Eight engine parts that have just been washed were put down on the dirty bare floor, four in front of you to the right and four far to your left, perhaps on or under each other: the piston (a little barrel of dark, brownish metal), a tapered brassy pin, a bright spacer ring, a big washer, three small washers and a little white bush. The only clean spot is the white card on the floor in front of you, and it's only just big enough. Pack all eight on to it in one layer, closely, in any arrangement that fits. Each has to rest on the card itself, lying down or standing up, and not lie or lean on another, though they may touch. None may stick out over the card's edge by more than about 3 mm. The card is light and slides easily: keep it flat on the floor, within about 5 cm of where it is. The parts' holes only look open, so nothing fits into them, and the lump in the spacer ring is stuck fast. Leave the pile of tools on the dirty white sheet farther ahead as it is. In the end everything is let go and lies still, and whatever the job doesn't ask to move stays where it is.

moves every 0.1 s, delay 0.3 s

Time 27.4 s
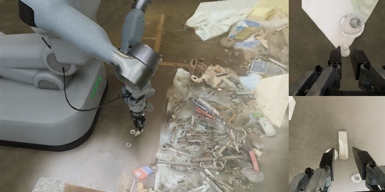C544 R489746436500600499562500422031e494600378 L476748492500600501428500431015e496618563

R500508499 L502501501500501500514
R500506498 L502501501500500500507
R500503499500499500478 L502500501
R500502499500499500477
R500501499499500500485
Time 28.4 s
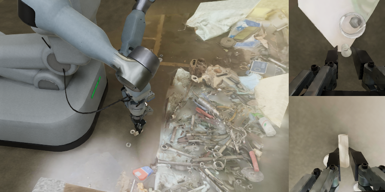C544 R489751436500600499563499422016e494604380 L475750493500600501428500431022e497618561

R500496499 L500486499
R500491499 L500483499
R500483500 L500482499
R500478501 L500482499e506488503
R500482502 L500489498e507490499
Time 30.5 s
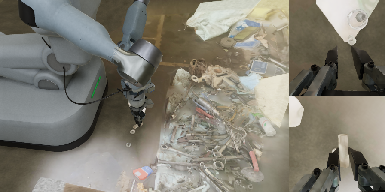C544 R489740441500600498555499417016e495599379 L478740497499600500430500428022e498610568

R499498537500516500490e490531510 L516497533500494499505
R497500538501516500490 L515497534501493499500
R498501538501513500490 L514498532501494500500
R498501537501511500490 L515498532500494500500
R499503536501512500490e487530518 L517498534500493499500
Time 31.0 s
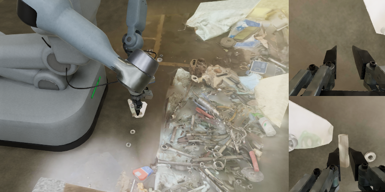C544 R487739459500600498530498405016e493611386 L485738514499600500439500421026e493601580

R498505535500513500490e482534518 L516499536501493499500
R496507535500514501490 L516499535501494500506
R497507537501514501490 L517499534501494500506
R500507529500512500490e485524521 L518499535501493499505
R499506523500511500490e483523517 L516500535501493500500
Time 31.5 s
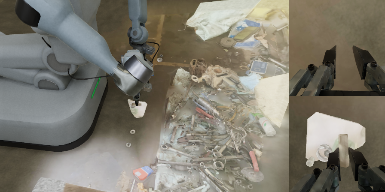C544 R485740477499600499508499400016e489623396 L491737529499600500449499414028e486594590

R497506517500509501490 L516500536501493500500
R499505513500506500490 L517500536501493499500
R501506507500503500490 L516500536501494499500
R500506503 L516500536501494500500
R501504501e492508501 L517501536501493500500
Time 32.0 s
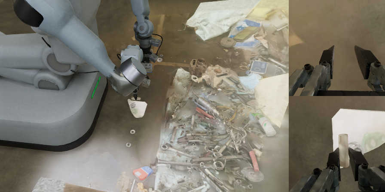C544 R484743491499600500490500401016e483633406 L499736545499600500459499409033e479588596

Re491508500 L517501537501493499500
L516501536501493499500
L517500536501493500500
R501501498 L518500536501493500500
R501501498 L519501537501493499500
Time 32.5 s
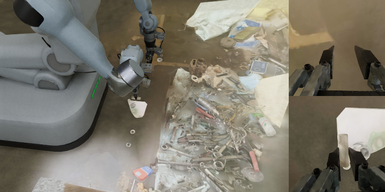C544 R484744493499600500488500401016e481635408 L506737562499600500470499405033e475585600

L517501537501493499500
L516501537501493500500
L516502537501493500500
Re494505499 L517502537502493500500
Re494505499 L515502536501493500500
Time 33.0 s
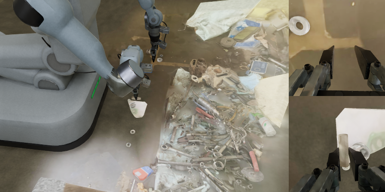C544 R484744492499600500488500401016e480636408 L513737578499600499481499402033e473584601

R498500500 L516502536501494499500
L514503536502494500500
L512503530501494500500
L510502524501496500500
L507501521501497500500
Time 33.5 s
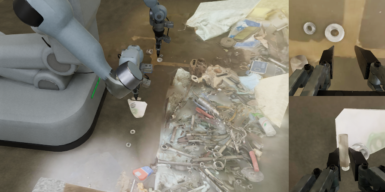C544 R485745492499600500488499401016e479637407 L520738594499600500492500400033e474585600

L506501516501497500500
L505501515501497500500e509500495
L504501510e510498494
L503500511
L502500510500498500500
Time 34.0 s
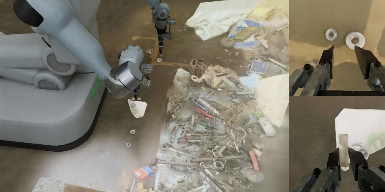C544 R485745492499600500488499401016e479637407 L525739603499600500499500400033e476587598

L503501510
Re496504500 L501501508
Re496504500 L501501507
L502501507501499500500e508499495
L501500506e507498496
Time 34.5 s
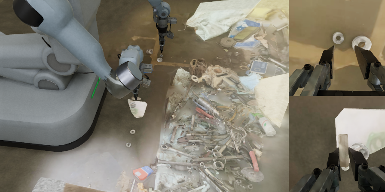C544 R484745492499600500488500401016e479637407 L526739607499600499502499400033e479587597

L500499504
L500500502
L499500502
L499500502
L499500502
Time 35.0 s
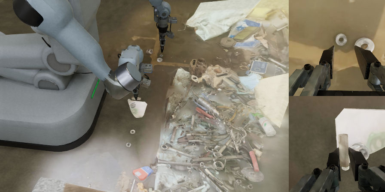C544 R484744492499600500488500401016e478638407 L527740609499600500503500400033e481587595

L499500502
L499500502
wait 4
R500505500 L500509501
R499511500500499500490 L500518502
R500513500 L499521501
R500512499 L500519502
R500509499 L501515502
R500507499e493506502 L501512501
R500505501e492506502 L502508500
R499504501 L501506499
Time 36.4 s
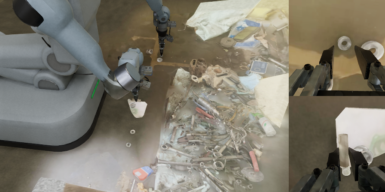C544 R484749492499600500489500401016e477639408 L526748609499600500502500400033e484593592

R500502499499500500514 L502503499500500500479
R501500500500500500506 L501501499499500500479e505501496
L502500498499499500486
L501500499500500500490
L501500499500500500490
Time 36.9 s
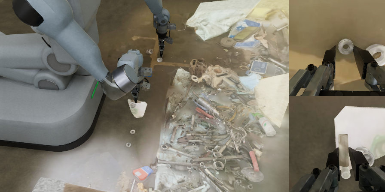C544 R484751492499600499489499401020e475641408 L526751610499600501503501400025e485597590

L501500499500500500490
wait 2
R500495500 L501495498
R500490500 L501489498
R501484501 L501481499
R501481501 L500475499
R501480501 L501476497
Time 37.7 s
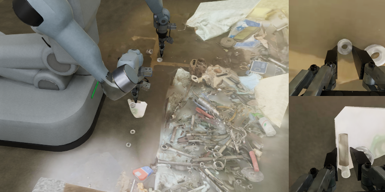C544 R484749492499600500489499401022e475640408 L527750610499600500503500400023e486595590

R500480501e501498495 L501480495
R500488501e499500498 L501490496
R500496502 L501497497
hold
hold
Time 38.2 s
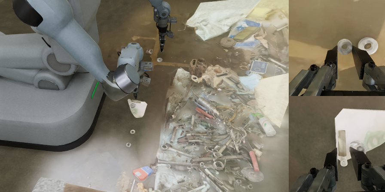C544 R485741492499600500489499401022e476639405 L527739610499600501503501400023e482586595

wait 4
R499499489 L497499490500502500490
R498498480 L495498481500503500490
R498497471499500500507 L492497470499504500490
R498496470500500500507 L491497466499505500490
R497497467500500500510 L490497464499505500490
R497498467500500499506 L491497464499505500490
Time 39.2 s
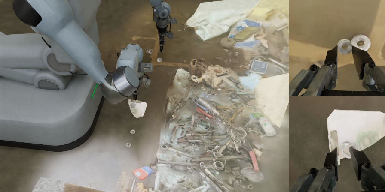C544 R484740486499600499488499401022e476638400 L525739605499600501500501400023e481584596

R497498468501500499508 L490497464499505500490
R496499468501501500506 L490497464499505500490
R497500467500501500505 L490497464499505500490
R497500468 L491497464499505500490
R497501468 L491498464499505500490
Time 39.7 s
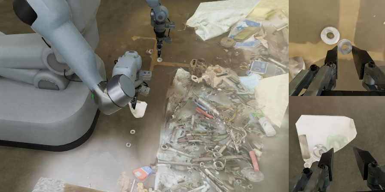C544 R483739469499600499487499401035e473634384 L521737588499600501491501400023e480581597

R497502467 L491498463499506500490
R497503467 L491498462499506500490
R497504468 L492498463499506500490
R497503473500501500500 L492498463499506500490
R498503478 L491498464499506500490
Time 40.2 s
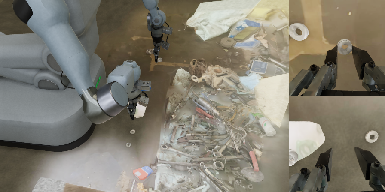C544 R482740452499600499487499401038e468628371 L516736572499600501482501402023e482580596

R498502485 L491499463499505500490
R499502488 L490500464499504500490
R499501492 L490500464499504500490
R499501494e493500496 L489501465500503500490
R499500497e495502498 L490501464500504500490
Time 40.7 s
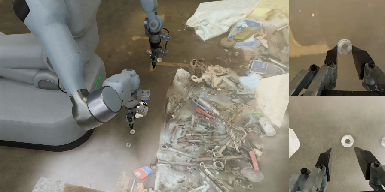C544 R481742440499600499486499401038e463624362 L512735554499600501472501404023e486582593

L489501464499504501490
L490502465499504500490
L490503465499504500490e507515489
L489503464499504501490e507517488
L489504465499504500490
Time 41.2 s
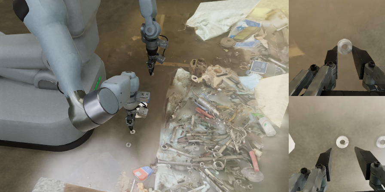C544 R481742438499600499486499401038e461623361 L507736537499600501466501406023e493586586

L490505465499504500490
L489505466500504501490
L491505466500505500490
L491506465499505500490e506519482
L490506467500504500490e504521483
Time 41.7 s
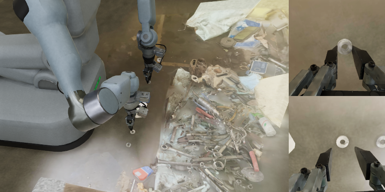C544 R481742438499600499486499401038e461623361 L503738522499600501460500408023e497592580

L491506467500504500490
L492506468499504500490
L494505474500503500490
L495504481500502500490
L497503483
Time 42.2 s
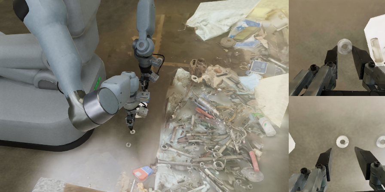C544 R481742438499600499486499401038e461623361 L498740503499600501451500413023e502601568

L498504488500501500490
L498503489500502500490
L499502492e498508497
L499503494e497508499
L498504494
